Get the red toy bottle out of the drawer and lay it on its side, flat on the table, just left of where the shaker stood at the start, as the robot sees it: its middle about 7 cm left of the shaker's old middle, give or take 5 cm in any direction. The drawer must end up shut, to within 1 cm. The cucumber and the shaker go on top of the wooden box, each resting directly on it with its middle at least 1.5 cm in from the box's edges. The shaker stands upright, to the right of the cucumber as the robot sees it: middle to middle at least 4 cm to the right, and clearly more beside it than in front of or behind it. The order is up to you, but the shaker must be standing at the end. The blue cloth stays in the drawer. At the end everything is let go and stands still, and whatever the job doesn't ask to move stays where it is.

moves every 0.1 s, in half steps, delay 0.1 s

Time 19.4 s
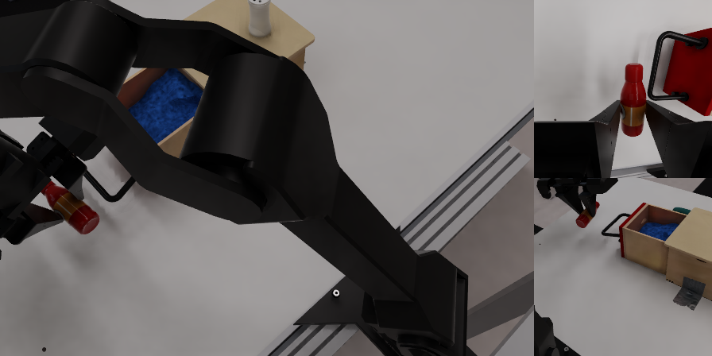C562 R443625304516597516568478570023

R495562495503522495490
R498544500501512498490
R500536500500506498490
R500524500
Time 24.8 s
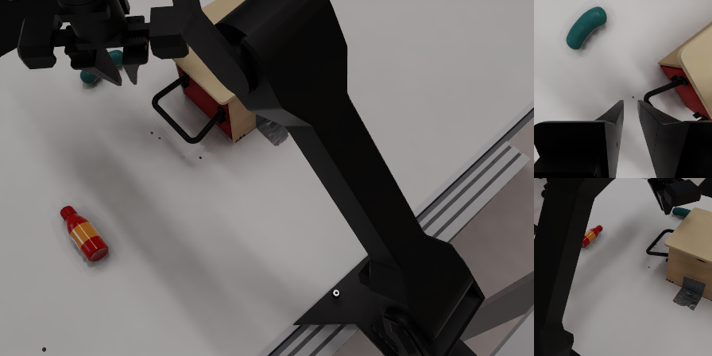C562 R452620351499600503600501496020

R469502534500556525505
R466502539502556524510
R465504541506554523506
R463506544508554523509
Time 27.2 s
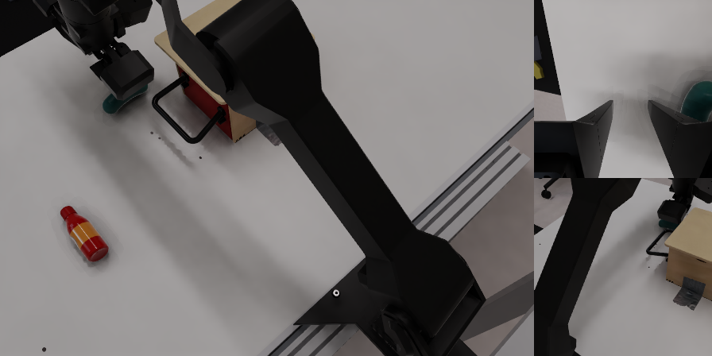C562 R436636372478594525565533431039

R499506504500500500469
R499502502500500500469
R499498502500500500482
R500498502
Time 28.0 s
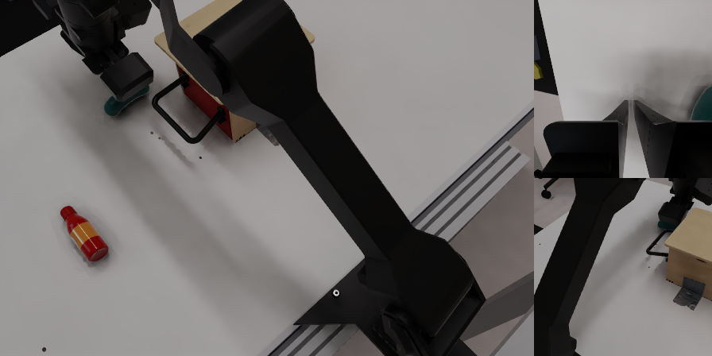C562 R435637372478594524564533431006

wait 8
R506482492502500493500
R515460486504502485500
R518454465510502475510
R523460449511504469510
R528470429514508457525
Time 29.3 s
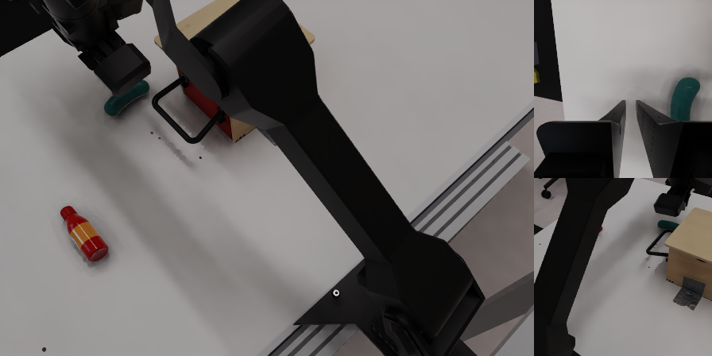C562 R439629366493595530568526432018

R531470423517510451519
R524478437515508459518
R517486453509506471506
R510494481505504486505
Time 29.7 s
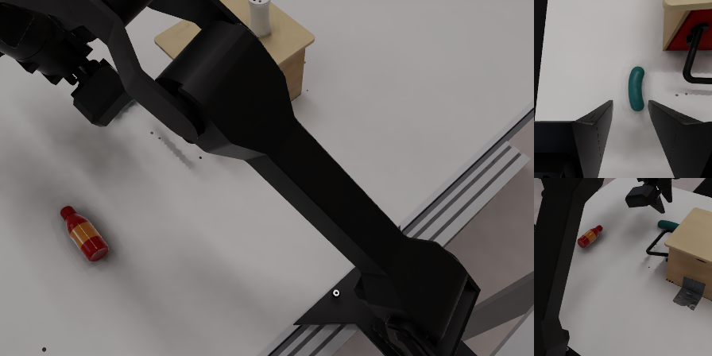C562 R443624353520590537570513430046

R504498493
hold
hold
hold
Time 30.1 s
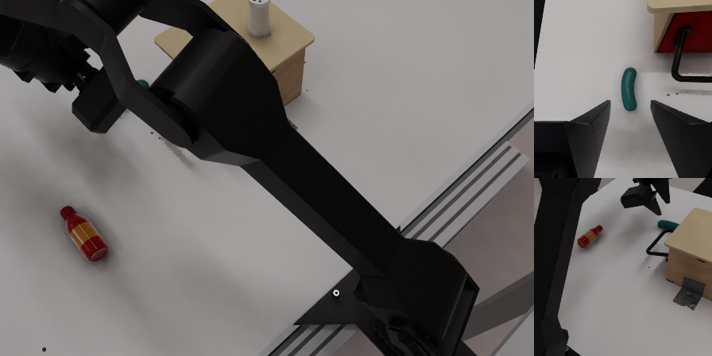C562 R444624353523590538570512429046

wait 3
R501522506500496500500
R502544510500490500500
R506554515500492500500
R506548515
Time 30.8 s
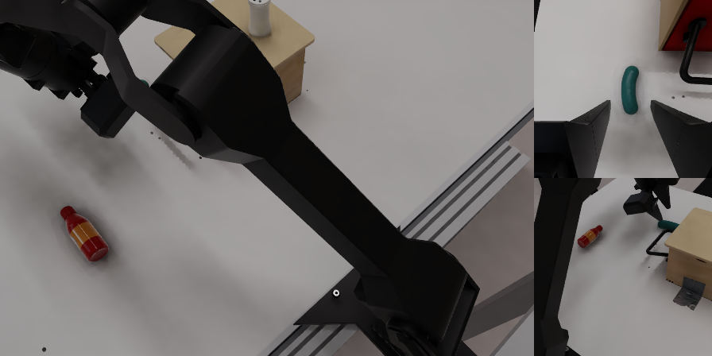C562 R445631354521590539573512433046

R505536513
R507528511
R504520509
R504516507
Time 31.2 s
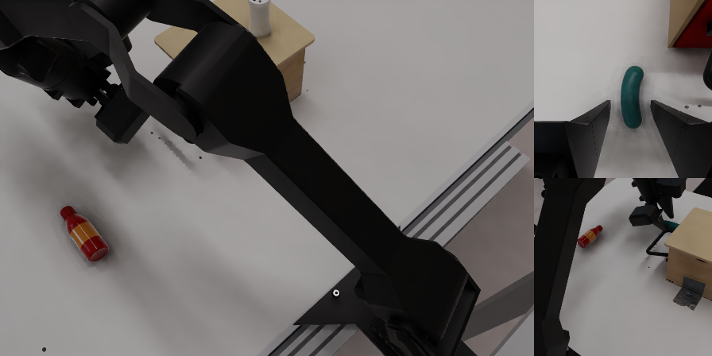C562 R446637356521590539573513433046

R503510503500500498462
R502506501500500498462
R500500500500500500478
R500502500500500500489
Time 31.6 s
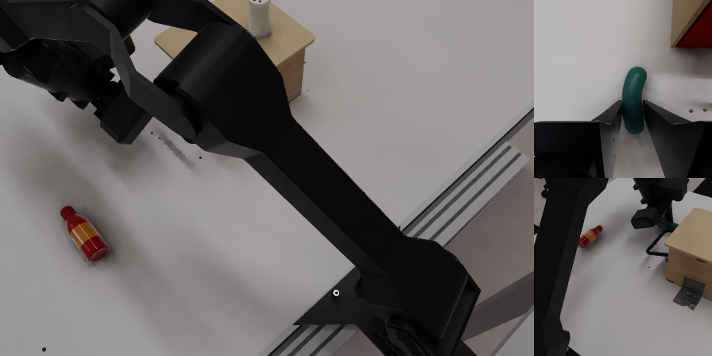C562 R446638357521590539573512433020

R500502500500500500489
R500502500500500500489
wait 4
R495474489500490500490
R489450480500482500490
R487424470502462500490
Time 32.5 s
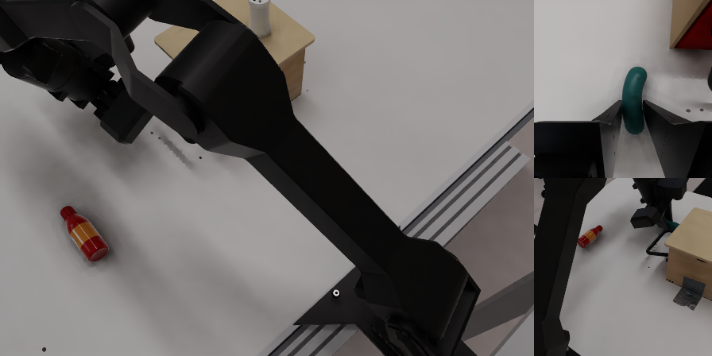C562 R445634355519590540577512437020

R492412469502446500490
R514412480501438498490
R528418489501438498490
R551426500503438497490
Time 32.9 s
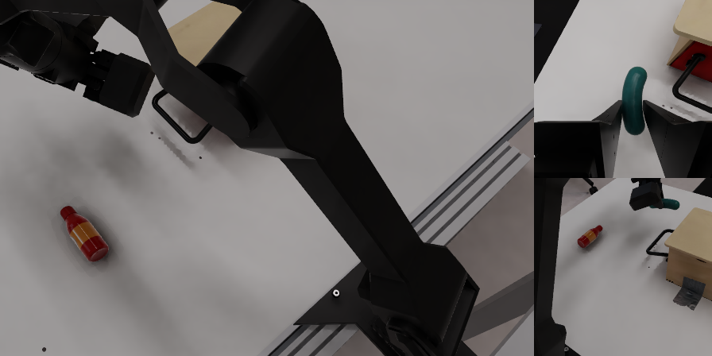C562 R447616351502589545595512472020

R563430503504436499490
R573450505503438497490
R577466504501438498490
R583484505501436498490
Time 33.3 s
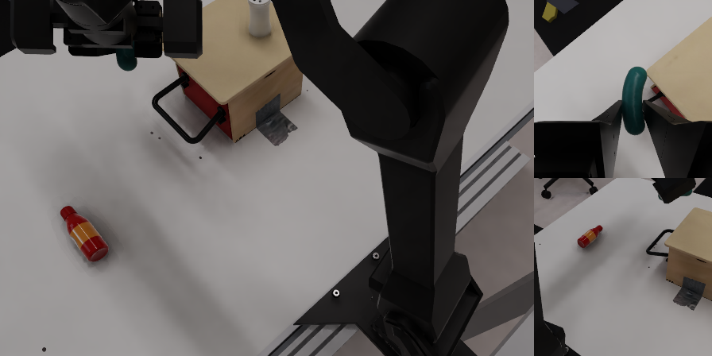C562 R461606352485589543598510515020

R590492507504436499490
R581502505503436497490
R573504503503436497490
R554514501501454498490
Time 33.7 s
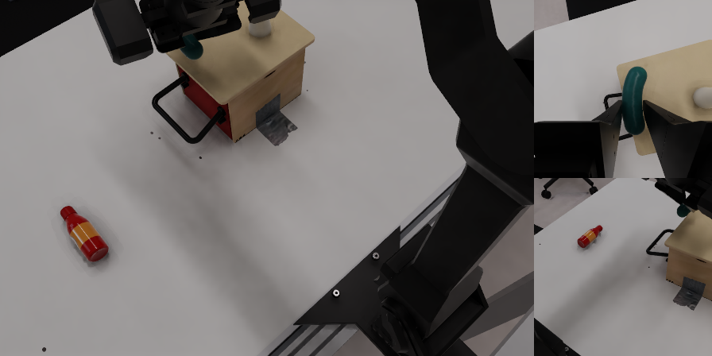C562 R477605353468589533582509556020

R542522502502470500490
R521528501500482500490
R507526502500486500490
R498522500500492498490
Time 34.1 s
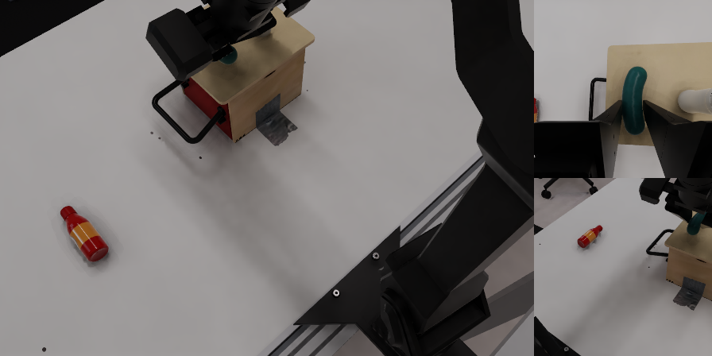C562 R483610354463589527572509569020

R498518500
R500510500
hold
hold
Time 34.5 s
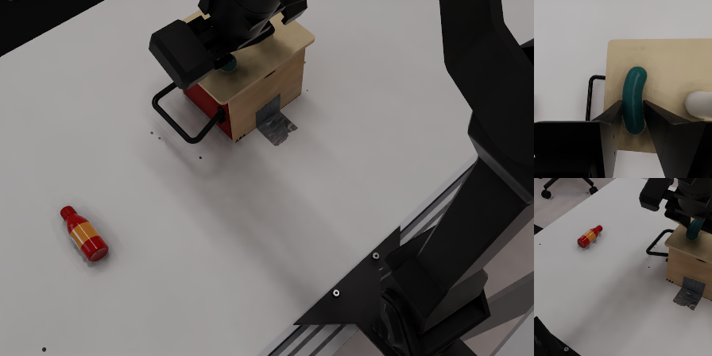C562 R482612354463589527571508570020

hold
R500498500500500500518
R500498500500500500518
R500500500500500500513
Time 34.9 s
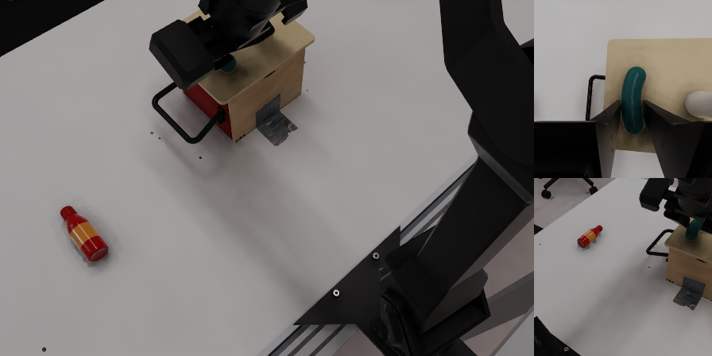C562 R483612354463589527571508570040

hold
hold
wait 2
R511476493
R520454487
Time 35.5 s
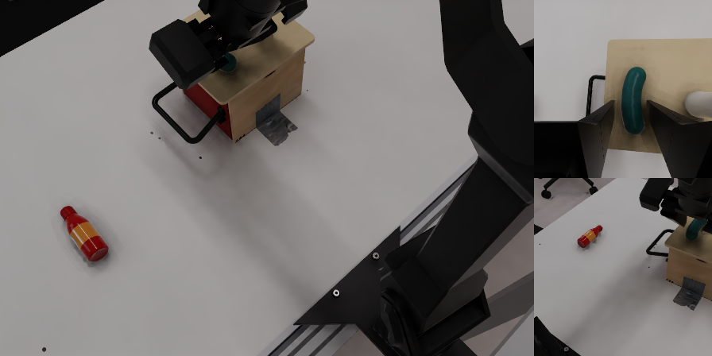C562 R483611353464589527571508570036

R521430485
R516416488
R508428492
R503448497
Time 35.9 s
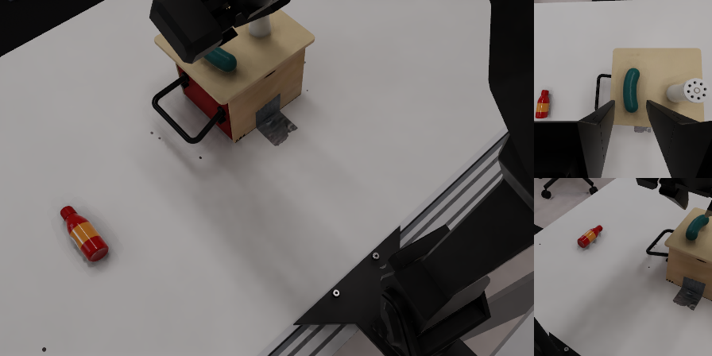C562 R486596351463589527571508570036

R500476498
R500492500
hold
hold
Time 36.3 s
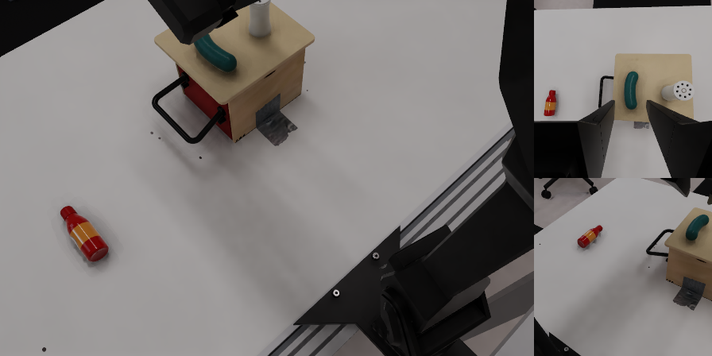C562 R486593351463589527571508570036

hold
hold
hold
hold
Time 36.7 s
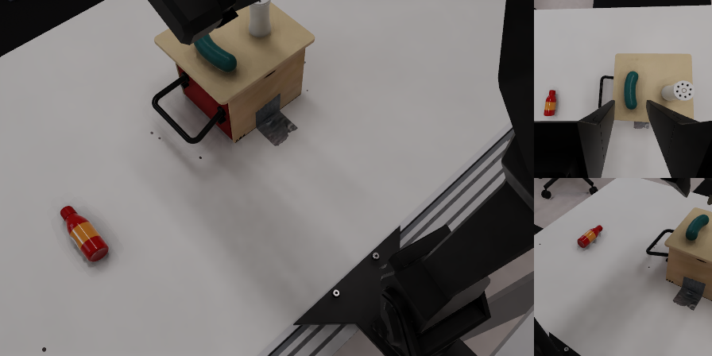C562 R486593351463589527571508570036

hold
hold
hold
hold
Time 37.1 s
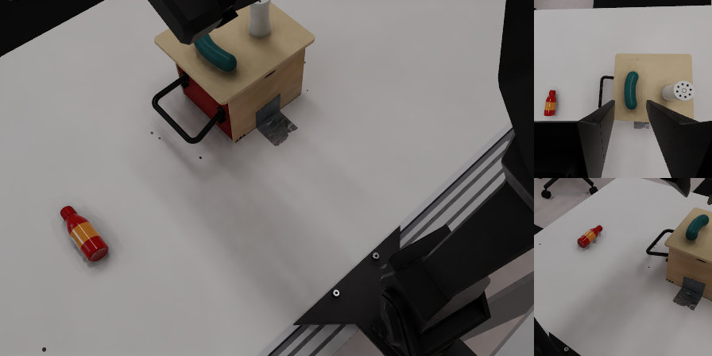C562 R486593351463589527571508570036

hold
hold
hold
hold
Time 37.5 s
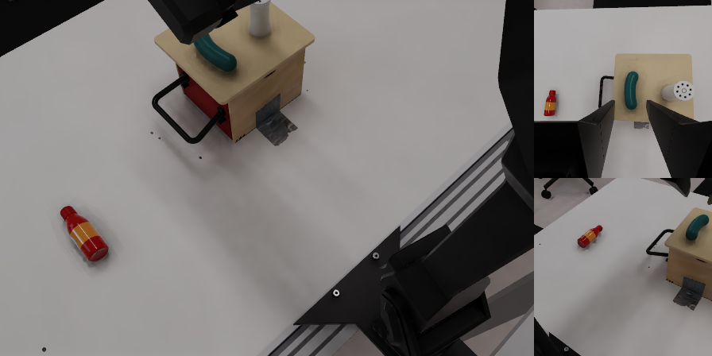C562 R486593351463589527571508570036

done
